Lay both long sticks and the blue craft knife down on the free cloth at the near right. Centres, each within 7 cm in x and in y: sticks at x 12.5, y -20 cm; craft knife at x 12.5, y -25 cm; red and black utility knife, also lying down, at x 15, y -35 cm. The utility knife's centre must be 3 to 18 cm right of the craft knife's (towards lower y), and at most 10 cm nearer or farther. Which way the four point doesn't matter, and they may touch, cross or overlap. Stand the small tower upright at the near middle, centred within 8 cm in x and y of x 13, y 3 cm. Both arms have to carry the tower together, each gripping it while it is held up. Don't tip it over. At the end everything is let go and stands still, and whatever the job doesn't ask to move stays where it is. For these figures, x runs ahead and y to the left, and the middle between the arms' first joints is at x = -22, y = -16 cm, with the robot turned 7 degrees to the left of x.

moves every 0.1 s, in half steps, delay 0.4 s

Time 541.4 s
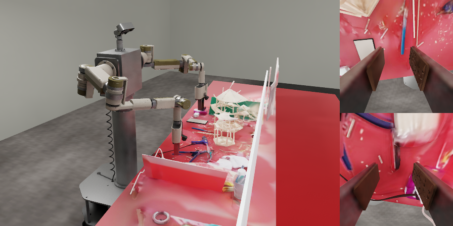C520 R507697623500600501492501400047 L553683757501600499454500411036

L499528498
L497510503
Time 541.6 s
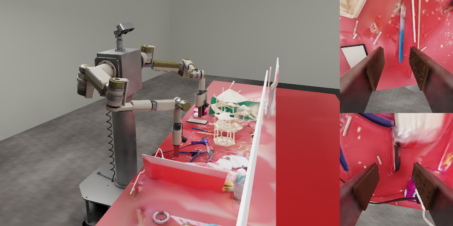C520 R507699623499600501493501400047 L553694753501600500451500413036

L498504505
L499504504
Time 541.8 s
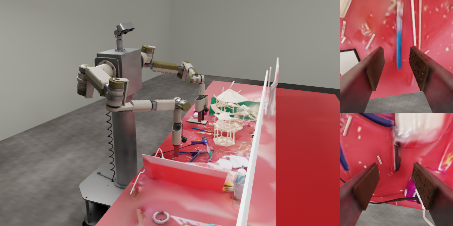C520 R507699623499600501493501400047 L553701752501600500450500414036

L499504504
L498502505
